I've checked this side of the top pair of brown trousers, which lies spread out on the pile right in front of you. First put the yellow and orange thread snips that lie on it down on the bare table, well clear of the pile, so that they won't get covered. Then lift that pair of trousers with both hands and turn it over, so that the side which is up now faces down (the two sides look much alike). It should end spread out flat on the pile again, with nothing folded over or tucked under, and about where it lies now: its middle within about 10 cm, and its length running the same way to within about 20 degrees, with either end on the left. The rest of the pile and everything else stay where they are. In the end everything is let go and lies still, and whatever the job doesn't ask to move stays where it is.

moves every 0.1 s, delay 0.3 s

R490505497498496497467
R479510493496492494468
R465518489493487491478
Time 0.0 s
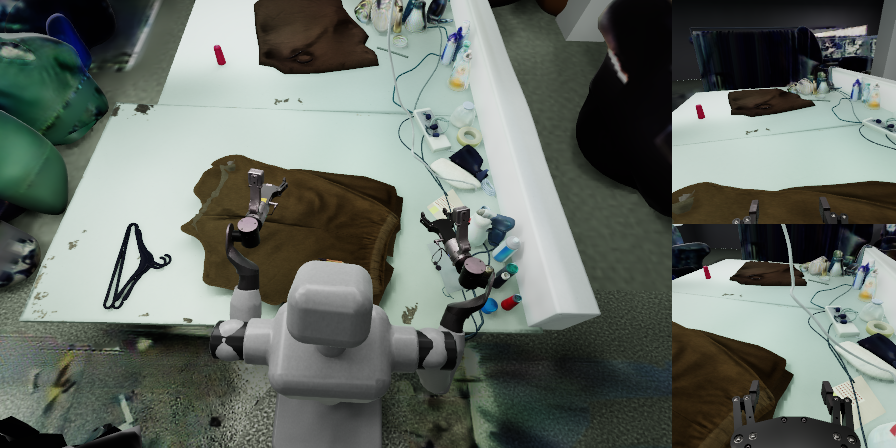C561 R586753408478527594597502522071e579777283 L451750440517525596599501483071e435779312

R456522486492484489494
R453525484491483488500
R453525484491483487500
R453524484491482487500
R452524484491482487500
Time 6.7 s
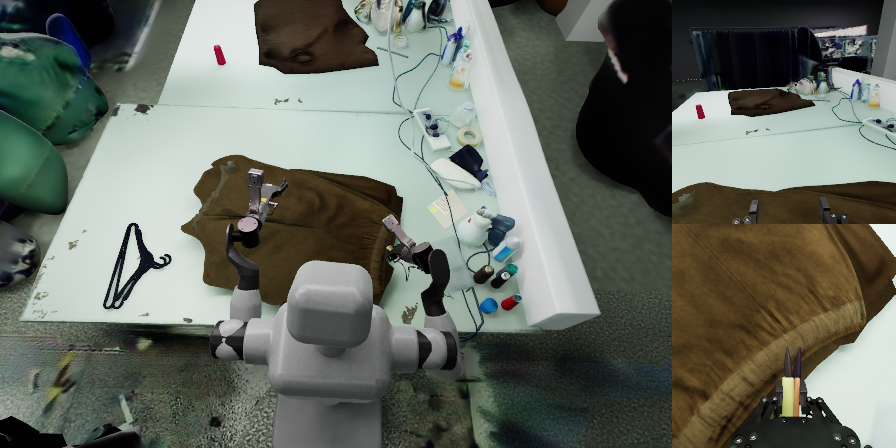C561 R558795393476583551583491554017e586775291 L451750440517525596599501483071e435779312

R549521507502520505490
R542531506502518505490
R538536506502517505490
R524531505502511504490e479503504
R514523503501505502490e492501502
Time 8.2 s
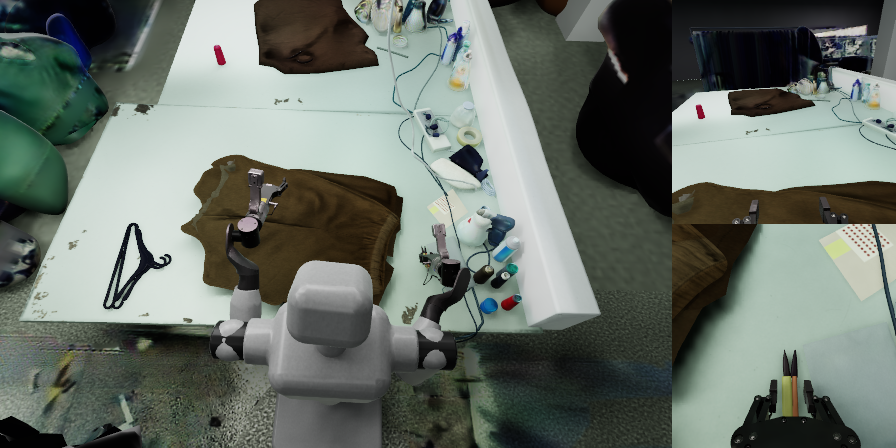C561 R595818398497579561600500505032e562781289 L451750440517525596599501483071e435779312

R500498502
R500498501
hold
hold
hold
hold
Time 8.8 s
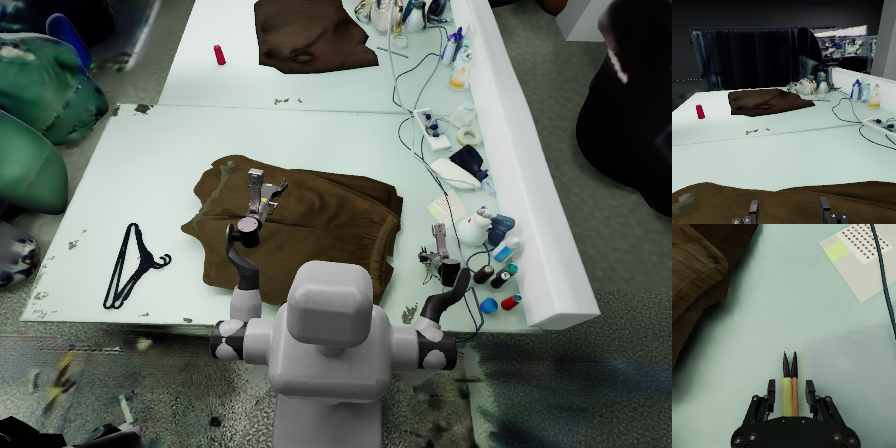C561 R595818399497579562600500505034e562781290 L451750440517525596599501483071e435779313

R500487505502502501500 L494508509497498501500
R500474511503504502500 L487516519494495502500
R493459522506506504500 L478525532490492504500
R487452529507508505500 L475531539487490505500
R476466532505514507518 L473533543486489506479
R468483532501519509518 L474532543486490506479
R456499534505515511512 L474532543487490505485e501474544
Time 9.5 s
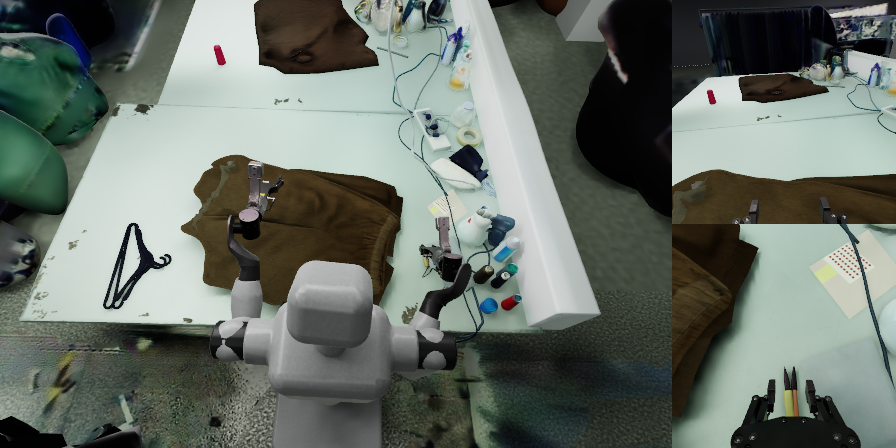C561 R594807404498576565600504498034e560781294 L444759449507535593600503491071e436776320

R469501522505511506500 L485518526492494503500
R487506506501506502500 L496504509498498501500
R494506499 L500498501
R499503499
R499502499
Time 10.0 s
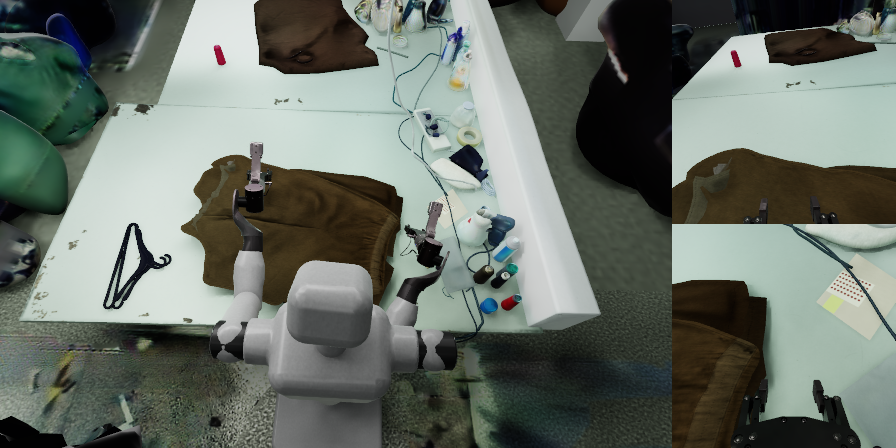C561 R582800417507570571596516475052e546779304 L432772465490553585599511505050e437768337

R499502499
R499502499
hold
hold
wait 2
R490501507500504502500 L494508509497498501500
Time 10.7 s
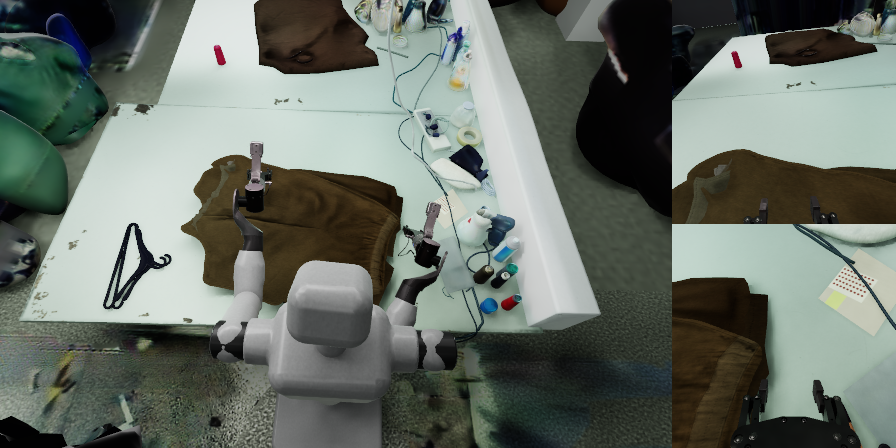C561 R581801417507571570595516475052e545779303 L433772466490552585599511505050e437767338

R480502513500508504500 L488515518493496503500
R472503518500510505500 L483519526491494504500
R470502521501512506500 L482520529491493504500
R474501518500510505500 L486516524493495503500
R481500514500507503500 L491511518494496502500
R489498510501504502500 L493506512496497502500
R493499506501502501500 L497503508
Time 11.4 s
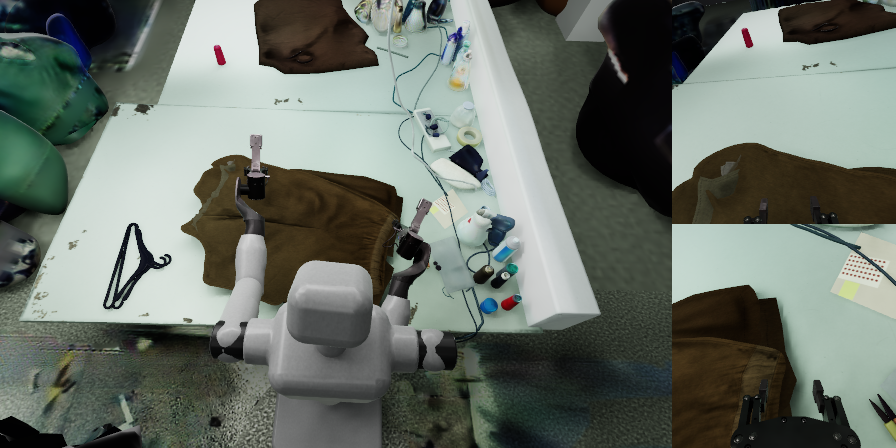C561 R569803424513572568587525457052e545778305 L425782476479562575598517513050e439758348

R497499504e506501502 L498501504
R499498502e507501501
R502498501
R501498501 L499498501
R501498501 L499498501
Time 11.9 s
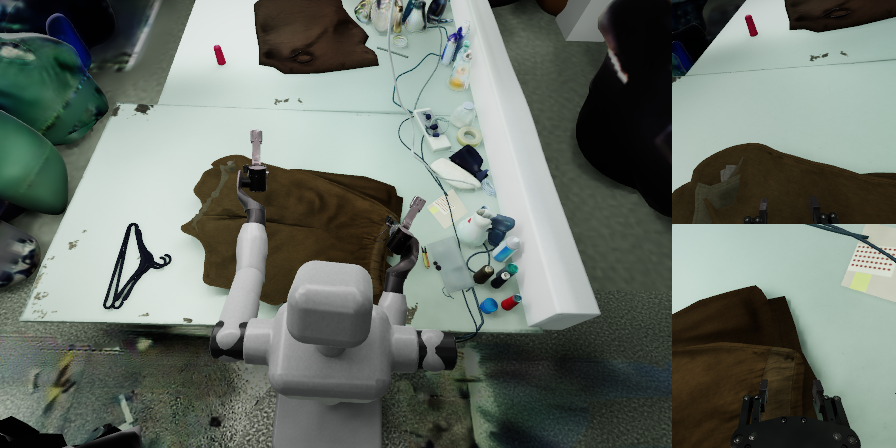C561 R565804427514572568585527454052e546778307 L423784479477565573597518515050e440752353

R501498501
R501498501
hold
R502506508498501501500 L496508508499503503500
R503513515497502502500 L493516515498506507500
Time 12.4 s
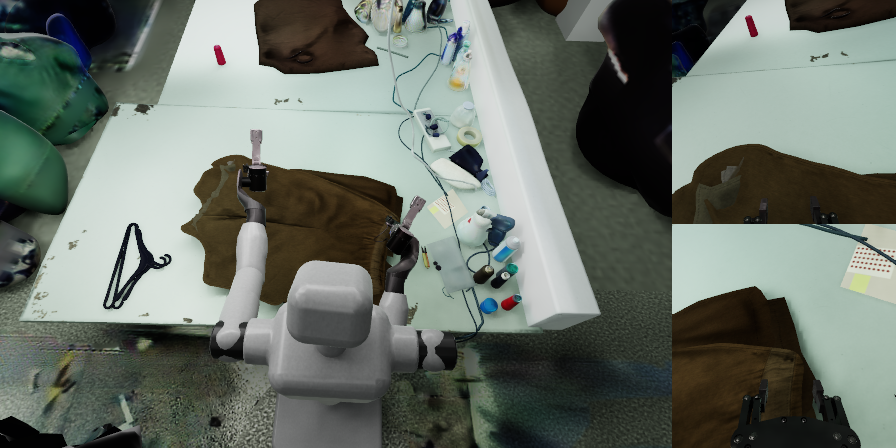C561 R565803427514572568585527454052e547778308 L423784480476565573597519515050e439751354

R503517517497501502500 L491520516497506508500
R503517516497501502500e520497516 L492519515497506507500
R503515511e524499510 L495516510498503504500
R504513506 L497513505
R500511503 L500514501
R499509502 L500514498
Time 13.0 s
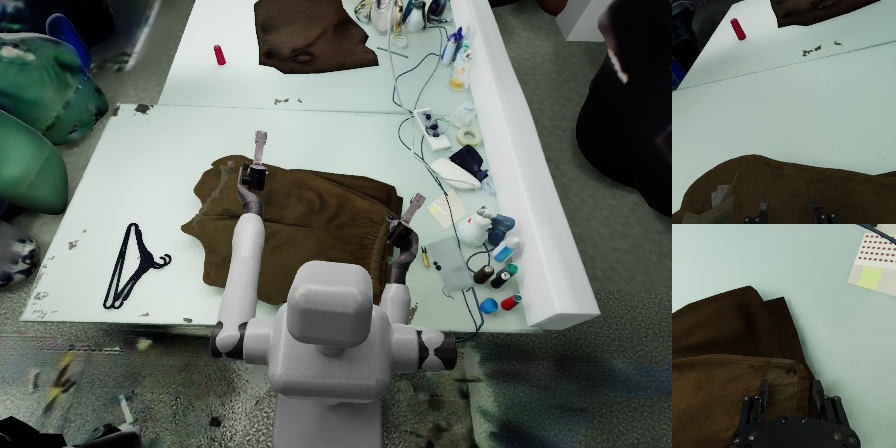C561 R566810434513575565583528451052e551777313 L420791487477564573596529505050e438743359

R499505501e518500500 L500513497
R500503500e522500500 L500511496
R502503499 L500510495
R500503499 L500510495
R500502499 L500510495
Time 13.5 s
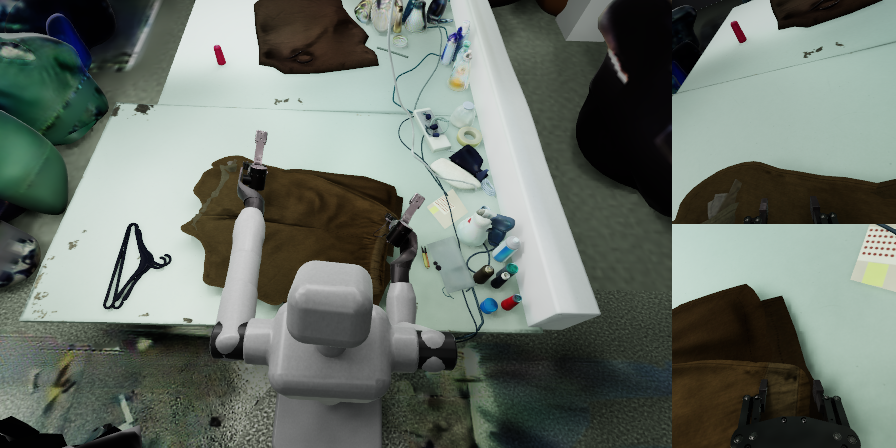C561 R566813435513575565582528451052e557777314 L420793489476563574595529506050e439736362

R500502499 L500510495
R500502500 L500509495
L500509495
L500509495
L500510495
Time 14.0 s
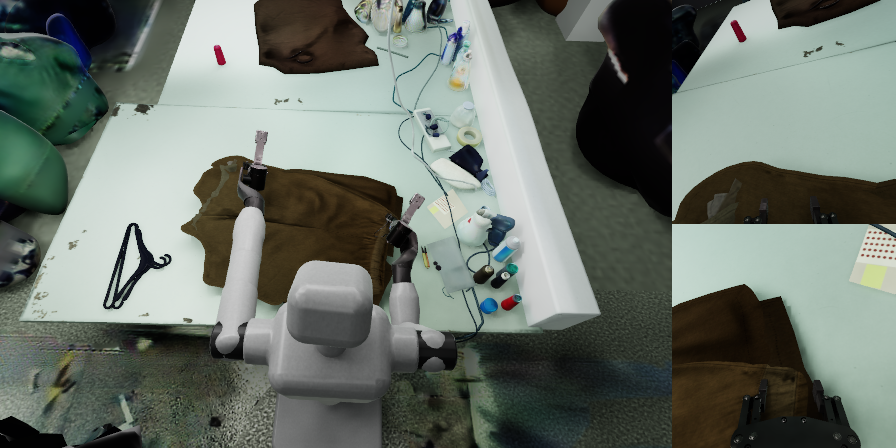C561 R567814435514575565583527451052e560777314 L420793489476563574595529506050e439735362

L500510495
L500510495
L500509496
L500509496
L500508495
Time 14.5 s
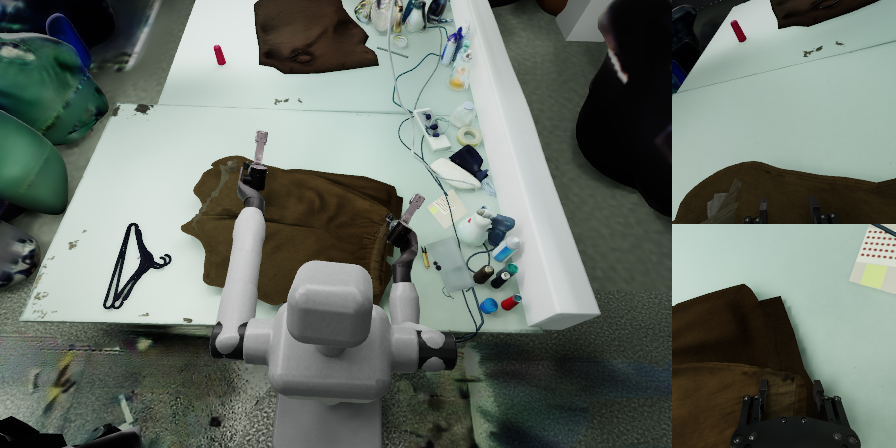C561 R567814435514575564583527451052e560777314 L420793489476563574595530506050e439736362

L500508495
L500509496
L499509496
L499508496
L500508496
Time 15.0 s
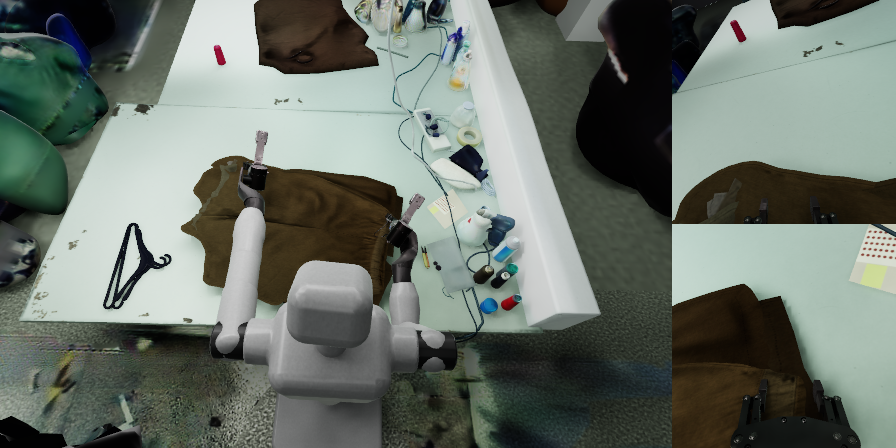C561 R567814435514575564583527451052e560777314 L420793489476563574595530505049e439736362

L500508496
R499500499500500500460 L499507496498500500460
R499500499500500500460 L499506496498500500460
R500501499499500500460 L499507495498500500461
R499501500500500500477e507500500 L503509495498500499479
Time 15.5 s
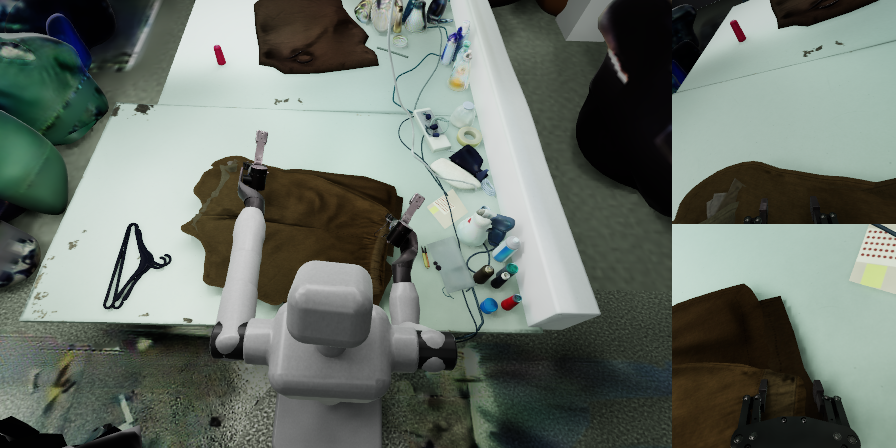C561 R567814435514575564583527451047e560777314 L420793489476563574595530505045e439735362

R495498502501499501488e507500500 L505509496498501499487
R495497502501499501488 L505508497498501499487
R495497502501499501488 L505508497498501499487
R496497502 L505508497
R496497502 L505508497
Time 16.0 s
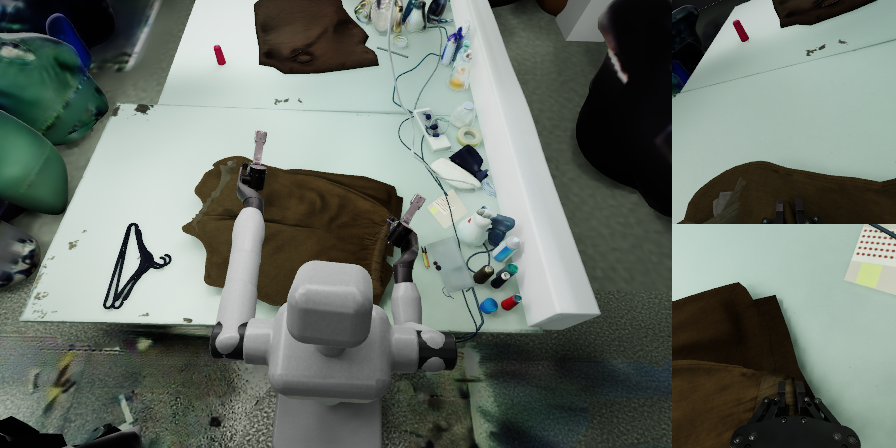C561 R568815434515576563583525450013e562777314 L418793489475563574595531506014e439736362

R496497502 L505508497
R496497502 L505507497
R496497502 L505507497
R496497502 L505507497
R496497502 L505507497
